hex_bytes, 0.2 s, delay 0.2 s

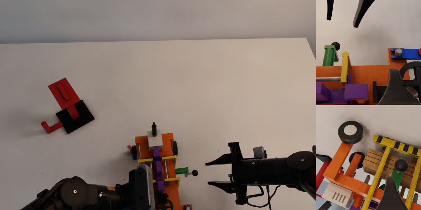R 140 709 244, -71 67 21, 8 37 -92, 40. L 12 647 146, 77 63 7, 9 0 -100, 39. Camera 813, 0 84 54, 100 0 0

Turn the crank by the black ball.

8008008008008008009A780D8027FE7EF80D802FFF
